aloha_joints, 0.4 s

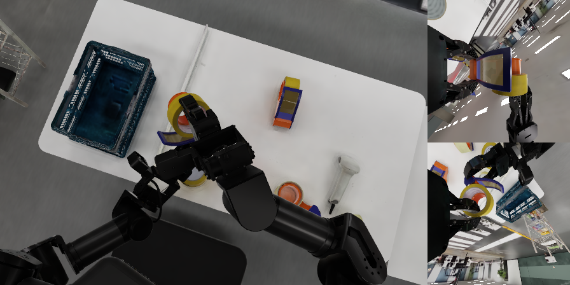R joints -58 -36 66 -130 33 39 63, 471 51 381, 51 53 -68, 53 43 73, 14. L joints 2 12 -41 -81 55 -37 -20, 457 -8 236, 85 -43 29, -51 -56 66, 60. Camera 235 -78 1293, 18 4 -98, 30 -96 1
[0.042, 0.206, -0.716, -1.409, 0.957, -0.646, -0.341, 0.60, -1.009, -0.630, 1.145, -2.273, 0.572, 0.687, 1.098, 0.14]

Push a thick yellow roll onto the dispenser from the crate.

[0.042, 0.206, -0.716, -1.410, 0.956, -0.647, -0.342, 0.19, -0.977, -0.641, 1.148, -2.275, 0.584, 0.673, 1.043, 0.00]
